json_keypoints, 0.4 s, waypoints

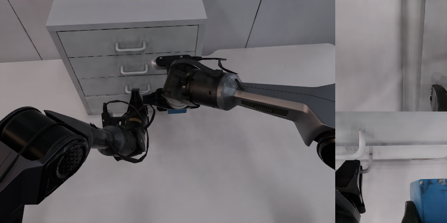R 391 -35 157, 48 -5 -88, -5 -100 3, 50. L 450 64 58, 82 -13 -56, 56 -5 83, 6. Camera 4 38 678, 56 -7 -82, -13 -99 0
{"right": {"points": [333.1, -29.6, 262.1, 392.6, -0.5, 156.1, 388.9, -70.4, 157.9]}, "left": {"points": [352.0, 79.6, 124.9, 457.4, 63.3, 68.5, 443.0, 64.5, 47.1]}}

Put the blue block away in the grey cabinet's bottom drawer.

{"right": {"points": [333.2, -29.5, 262.0, 391.6, -21.1, 156.6, 390.0, -49.6, 157.3]}, "left": {"points": [234.1, 86.6, 126.5, 338.9, 70.5, 69.2, 326.4, 71.4, 50.5]}}
